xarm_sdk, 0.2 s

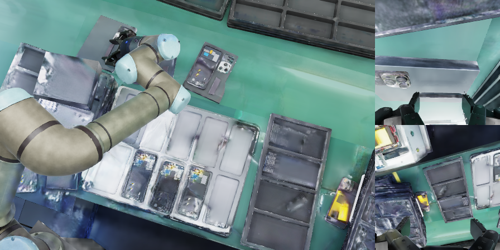R 374 -327 422, 47 0 -88, -2 100 -1, 88. L 658 506 53, -18 72 -67, -97 -23 0, 64. Camera 295 -78 1383, 22 15 -96, 58 -82 0
right.set_servo_cartesian([373.6, -327.3, 421.8, -179.4, 27.8, -178.7])
right.set_gripper_position(850)
left.set_servo_cartesian([657.7, 505.7, 53.3, 179.7, 48.2, -76.7])
left.set_gripper_position(619)

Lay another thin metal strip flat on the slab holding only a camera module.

left.set_servo_cartesian([657.6, 504.7, 45.3, 179.7, 48.3, -76.8])
left.set_gripper_position(525)
